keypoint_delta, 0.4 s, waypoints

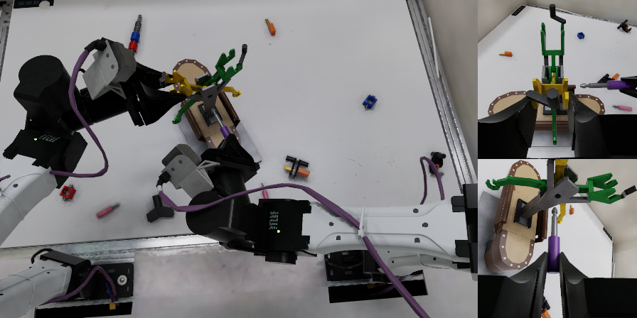R -29 595 245, -28 19 94, 64 -69 33, 14. L -119 549 329, 89 8 45, 45 1 -89, 35. Camera 804, -1 94 33, 100 1 0

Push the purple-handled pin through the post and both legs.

R500500500509490504491509495 L503504503486499530517499468
